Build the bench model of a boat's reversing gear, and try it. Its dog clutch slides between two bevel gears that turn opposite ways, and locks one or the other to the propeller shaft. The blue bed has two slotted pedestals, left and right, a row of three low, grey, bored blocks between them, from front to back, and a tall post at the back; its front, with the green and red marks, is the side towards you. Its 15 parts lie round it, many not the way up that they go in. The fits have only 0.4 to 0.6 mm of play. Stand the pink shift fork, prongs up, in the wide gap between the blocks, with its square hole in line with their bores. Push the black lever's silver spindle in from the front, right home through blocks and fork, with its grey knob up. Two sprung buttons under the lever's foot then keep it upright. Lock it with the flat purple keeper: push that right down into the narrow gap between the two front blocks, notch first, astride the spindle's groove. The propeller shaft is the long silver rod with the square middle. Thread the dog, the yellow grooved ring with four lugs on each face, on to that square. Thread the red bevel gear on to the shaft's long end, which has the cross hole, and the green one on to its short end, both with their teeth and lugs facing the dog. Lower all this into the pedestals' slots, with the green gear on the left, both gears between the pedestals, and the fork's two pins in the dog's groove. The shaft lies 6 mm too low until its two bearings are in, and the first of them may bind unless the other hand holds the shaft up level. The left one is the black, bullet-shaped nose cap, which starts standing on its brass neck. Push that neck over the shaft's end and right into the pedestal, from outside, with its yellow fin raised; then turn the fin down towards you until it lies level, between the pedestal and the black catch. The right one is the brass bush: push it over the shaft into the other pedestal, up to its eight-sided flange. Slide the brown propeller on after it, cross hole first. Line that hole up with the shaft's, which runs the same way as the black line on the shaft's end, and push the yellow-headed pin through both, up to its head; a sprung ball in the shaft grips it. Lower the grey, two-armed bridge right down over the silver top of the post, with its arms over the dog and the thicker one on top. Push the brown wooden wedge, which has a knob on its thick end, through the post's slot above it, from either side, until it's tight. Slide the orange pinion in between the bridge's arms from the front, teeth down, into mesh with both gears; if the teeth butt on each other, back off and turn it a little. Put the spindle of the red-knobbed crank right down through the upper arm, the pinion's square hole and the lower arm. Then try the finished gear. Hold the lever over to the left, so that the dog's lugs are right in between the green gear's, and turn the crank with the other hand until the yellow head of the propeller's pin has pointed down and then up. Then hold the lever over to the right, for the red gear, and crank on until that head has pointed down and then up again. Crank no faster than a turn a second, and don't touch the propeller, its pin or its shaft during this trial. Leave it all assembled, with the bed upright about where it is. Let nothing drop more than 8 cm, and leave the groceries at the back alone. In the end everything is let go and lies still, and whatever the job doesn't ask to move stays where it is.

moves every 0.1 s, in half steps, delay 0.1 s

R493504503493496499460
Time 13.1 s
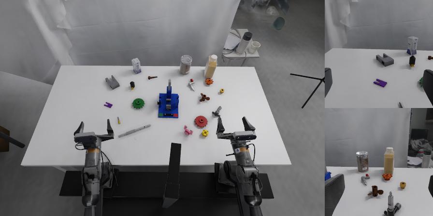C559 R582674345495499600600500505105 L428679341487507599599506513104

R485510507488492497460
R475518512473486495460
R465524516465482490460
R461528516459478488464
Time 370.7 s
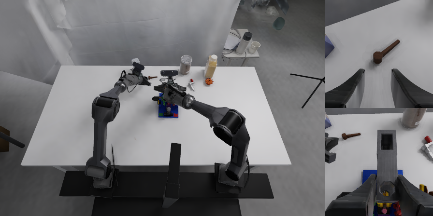C559 R514688400504569573600499496024 L477719441539565566586500449028

R496528500
R496530500
R496530500
R496536500
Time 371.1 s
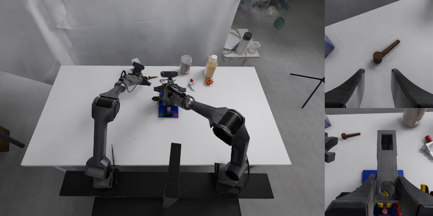C559 R514689400504568573600499496024 L477719441539565566586500449028

R500500500500500500500
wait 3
R500510500
R500516500
R498520501499500498500
R498522501
R498526501
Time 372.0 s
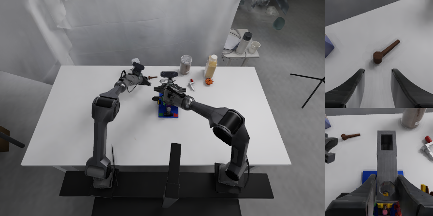C559 R514689400504567574600499496024 L477719441539565566586500449028

R500532500
R500536500
R497542499
R497546499
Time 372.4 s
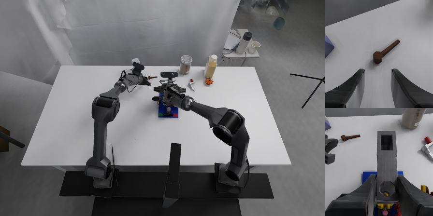C559 R514689400504566575600499495024 L477719441539565566586500449028

R495550498495496498500
R500500500500500500500
R500500500
hold
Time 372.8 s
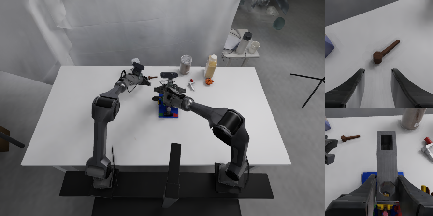C559 R514689400504566575600499495024 L477719441539565566586500449028

hold
R503506501497500499500
R505506502494502501500
R503510501491502500500
R503512501488500499500
R503518501491500500500
R503524501493500499500
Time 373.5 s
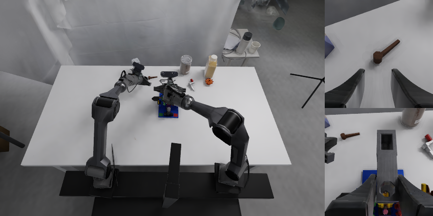C559 R514689400504569572600499495024 L477719441539565566586500449028

R503524501
R503528501493500499500
R503534501491500500500
R502540499491500500500
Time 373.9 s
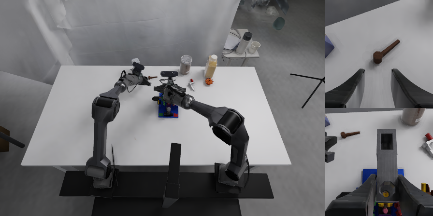C559 R514690400504570572600500495024 L477719441539565566586500449028

R502544499490500498500
R502550499490500498500
R500500500500500500500
R500500500
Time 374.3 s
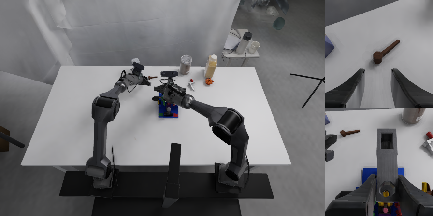C559 R514691400504571571600499495024 L477719441539565566586500449028

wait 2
R503496501499498498500
R504492500499496498500
R503492501
R503492501
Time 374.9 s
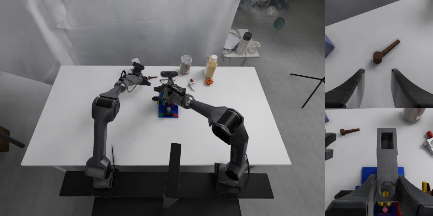C559 R514691400504571570600499496024 L477719441539565566586500449028

R503492501
R502492499
R502492499
R503492501
R503492501
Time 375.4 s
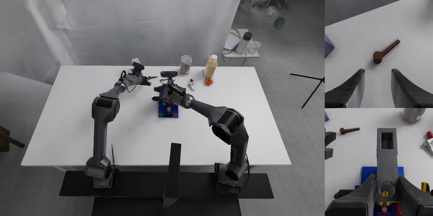C559 R514691400504571570600498497024 L477719441539565566586500449028

R502494499
R500494500
R500494500
R500494500
R500494500
R500496500
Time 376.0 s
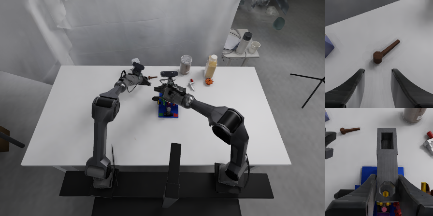C559 R514690400503571570600498497024 L477719441539565566586500449028

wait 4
R500504500
R503504501497500499500
R502510499
R502514499
R502516499496500500500
R502520499
R502524499
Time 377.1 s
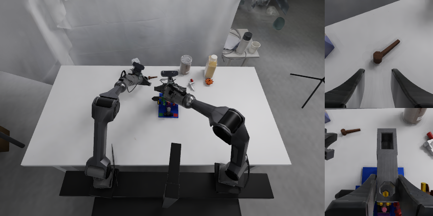C559 R514690400503571570600499497024 L477719441539565566586500449028

R502526499495500498500
R502528499493500499500
R500530500493500499500
R500530500493500499500
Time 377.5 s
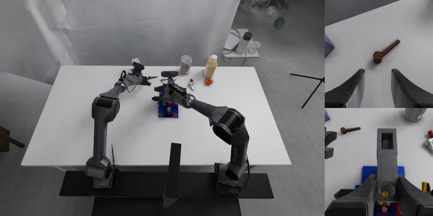C559 R514691400502572569600500497024 L477719441539565566586500449028

R502532499495500498500
R502532499
R500532500495500498500
R500532500495500498500
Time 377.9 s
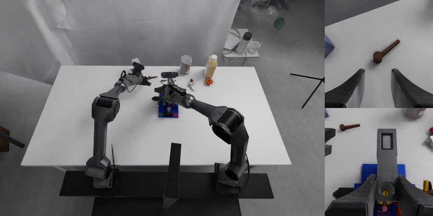C559 R514694400502573568600499498024 L477719441539565566586500449028

R500530500495500498500
R502530499495500498500
R502530499493500499500
R502532499493502499500
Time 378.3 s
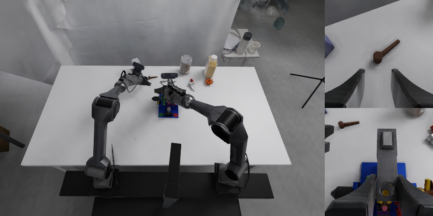C559 R514695400502574567600499498024 L477719441539565566586500449028

R500532500493502499500
R502530499
R502524499
R502520499
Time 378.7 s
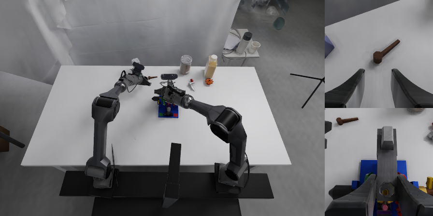C559 R514698400503575566600499497024 L477719441539565566586500449028

R502520499
R502520499
R502518499
R502514499
R502512499
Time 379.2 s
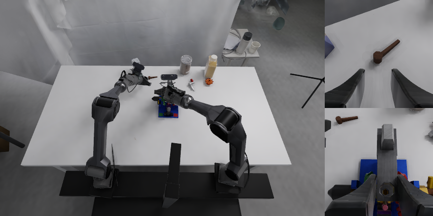C559 R514698400503575566600499497024 L477719441539565566586500449028

R502510499
R502510499
R502510499
R502510499
R500500500500500500500
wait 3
R500500500500500500514
R500500500500500500508
hold
R497488499
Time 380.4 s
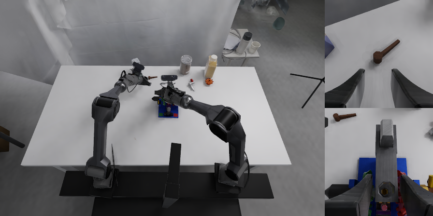C559 R515700400503576565600498497033 L477719441539565566586500449028

R497488499
R497488499
R497488499
R496476486
R495462476502498499500
R505446478503496503500
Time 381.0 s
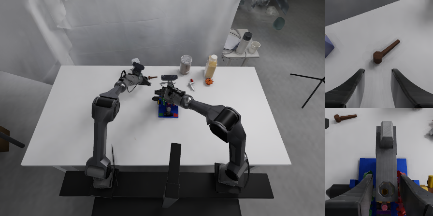C559 R514699399502575566600499497032 L477719441539565566586500449028

R515440484503492507500
R534444511507486510500
R549452535509480511500
R547466540509480511500
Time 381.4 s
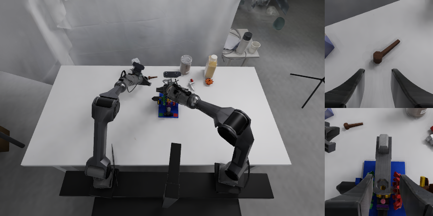C559 R517689398496574568600504502032 L477719441539565566586500449028

R550484545510482508500
R553496548513482505500
R554502550512484503500
R556512549514486502537
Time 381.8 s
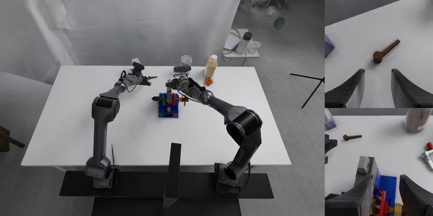C559 R527687406486569571599508511032 L477719441539565566586500449028

R556518549514486502537
R558524548514488502523
R559530546513488500505
R559540543513490500500
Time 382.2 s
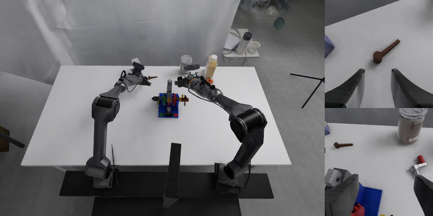C559 R538690415480563575598509519069 L477719441539565566586500449028

R559548541511492499500
R561552538511494499500
R563552537512494497500
R562552533513494499500
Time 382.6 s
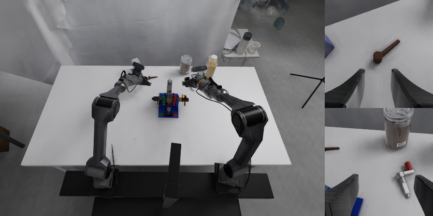C559 R548696420478559578597509521069 L477719441539565566586500449028

R563552531514494498500 L507506506
R565552527515496500500 L516514510500502500500
R567552526513498500500 L525518515501504502500
R568552524515500500500 L527520525
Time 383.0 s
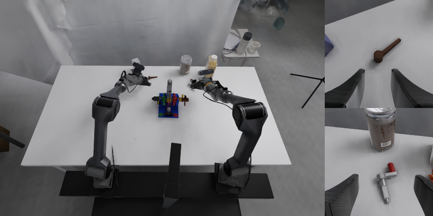C559 R559705425476553581597506524069 L477721442539565565586501449028

R569552521515502500500 L530520532
R568550519517502499500 L528522536
R569548517519504498500 L522522529
R565542512519506498500 L521516521
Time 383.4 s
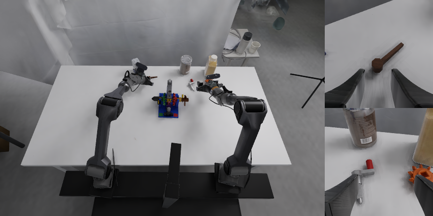C559 R572714429477546586597504524069 L481726448538565566586502449028

R557536509516506497500 L518512516
R548528509513504499500 L518508511
R536520506510504498500 L517504508
R530518504508504498500 L516502506
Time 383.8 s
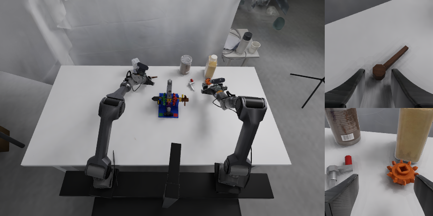C559 R579718430480540589598502521069 L482728450538565566586502449028

R525516502508502498500 L515502504
R522518501508502498500 L513500505
R522516501506504499500 L512500503
R520516500505504497500 L512500503
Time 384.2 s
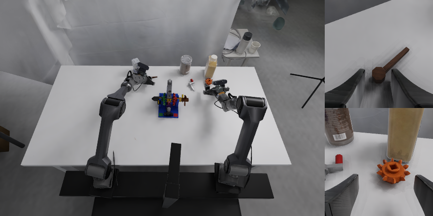C559 R583720431481536591598500520069 L482729451538565566586502449028

R520514500 L514500502
R515512500 L508498503
R511510499 L503496503498500496500
R505508497 L503496503
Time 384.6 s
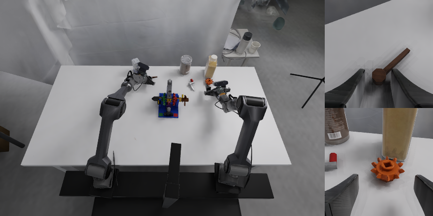C559 R585721431482535592598499519069 L482729451538565566586502449028

R504506498 L507496501
R504506498 L507496501
R504506498 L506498499
R504504498 L506496499
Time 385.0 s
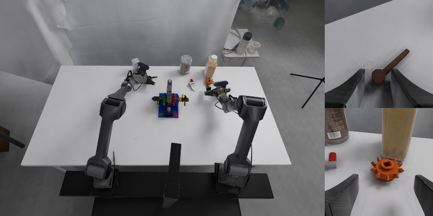C559 R585722431483534592598499519069 L483729451538565566586501449028

L506498499
L505496502
L504498500
hold
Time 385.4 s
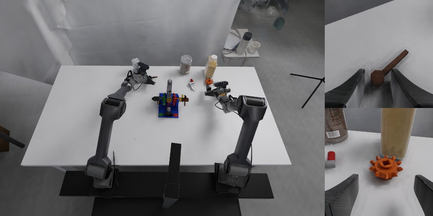C559 R585722431483534592598499519069 L483728451539565565586501449028

hold
hold
R492504517 L500500500500500500472
R485506535 L500500500500500500472
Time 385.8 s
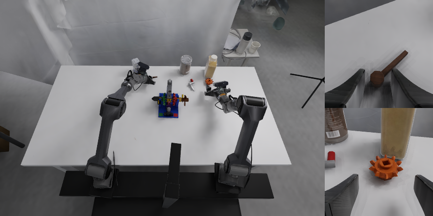C559 R585723431483535592598499518069 L483728451539565565586500449014

R484510556 L500500500500500500487
R480514566 L500502500500500500487
R482516561 L500502500500500500487
R485516553
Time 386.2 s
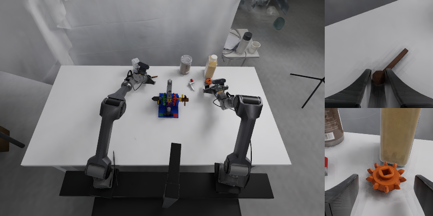C559 R584725439483534593598498518069 L483728452539565566586500449014

R489510538 L498480501
R491504528 L499460503503500501490
R496500515 L505446491501502502490
R501498506501500502500 L512430483501506502490
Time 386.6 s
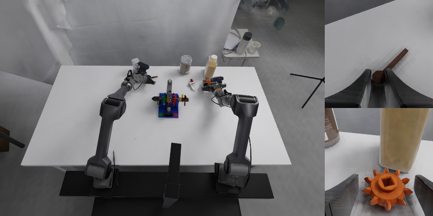C559 R583727445484535592598498518069 L483727451539566564586500448014

R499498503 L520418467502510499490
R497496503 L524422452500512500490
R495494504 L522436452500512500490
R495494504 L524440447500514500490
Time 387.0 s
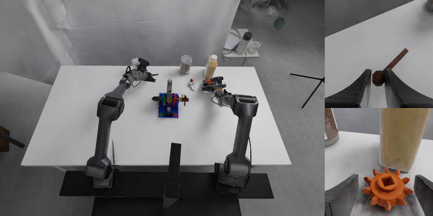C559 R583728445484535592598498518069 L485716446542566563584500445014

R495494504 L522440442500514500490
R495494504 L520444442501514502490
R495494504 L521442440503514501490
R497494503 L522442433502516499490
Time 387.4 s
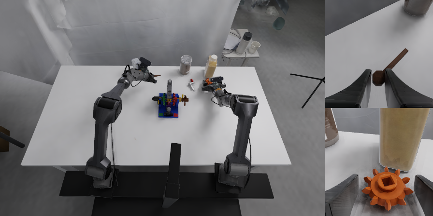C559 R583728445484535592598499518069 L489708437546566559579499439014

R499494503 L520446434502514499490
L519446432502516499490
L517450433502514499490
L515456438502514499490
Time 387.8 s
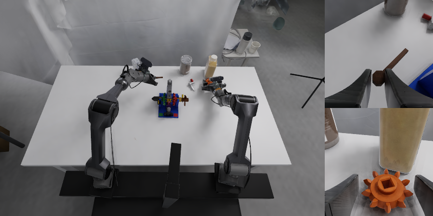C559 R583727445483534592598499518069 L492700427551566555574499433014

L512466450502510499490
L512472459502508499490
L513476466502506499490
L512480468502506499490
